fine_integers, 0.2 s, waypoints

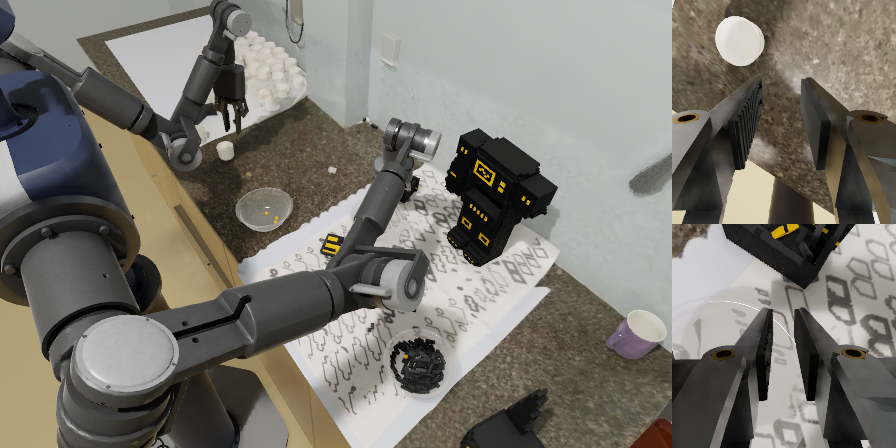R 701 -31 94, 34 26 -90, 79 -61 12, 15. L 453 416 141, -8 3 -100, 66 -75 -7, 26. Camera 83 -656 933, 38 55 -74, 83 -56 0
70143,-3087,9352,-26619,-13535,-6703,1466,45281,41618,14063,-28821,-10965,915,2614

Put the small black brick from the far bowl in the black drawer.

68130,-3889,9907,-25347,-15247,-5724,1385,45291,41617,14067,-28803,-10978,912,2898
